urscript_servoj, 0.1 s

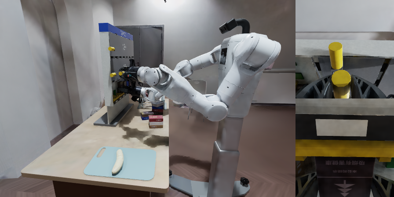R joints -24 -66 -17 -57 -104 41 43, 705 -147 230, 98 2 18, -2 100 -1, 55. L joints 67 -97 -99 -101 -103 35 40, 609 92 356, 86 -50 -1, 0 -1 100, 20. Camera 317 903 447, 17 -95 -27, -98 -17 0
servoj([-0.4195, -1.1565, -0.2899, -0.9973, -1.8154, 0.7208, 0.7422]) # right
rq_move(97) # right
servoj([1.1663, -1.7000, -1.7324, -1.7696, -1.8021, 0.6135, 0.7044]) # left
rq_move(197) # left

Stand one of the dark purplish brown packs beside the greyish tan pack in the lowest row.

servoj([-0.4507, -1.1615, -0.2535, -0.9765, -1.8340, 0.7156, 0.7313]) # right
rq_move(118) # right
rq_move(209) # left
